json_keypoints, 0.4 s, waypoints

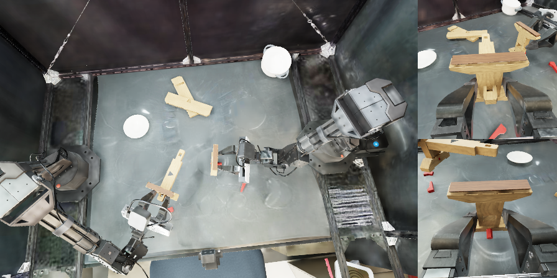R -26 -59 84, 15 94 -32, 99 -16 0, 34. L -123 125 134, 83 -44 -33, -47 -88 1, 33. Camera -222 -22 923, 31 -2 -95, -10 -99 -2
{"right": {"points": [-43.4, -171.7, 123.0, -52.2, -55.2, 84.4, 1.0, -63.6, 84.3]}, "left": {"points": [-222.2, 178.7, 174.5, -135.0, 101.7, 134.7, -110.0, 148.9, 134.1]}}

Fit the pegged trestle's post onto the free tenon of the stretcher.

{"right": {"points": [24.6, -228.4, 216.3, 18.7, -109.1, 231.5, 38.7, -109.8, 231.8]}, "left": {"points": [-222.3, 178.6, 174.5, -127.2, 116.5, 134.5, -117.8, 134.2, 134.3]}}
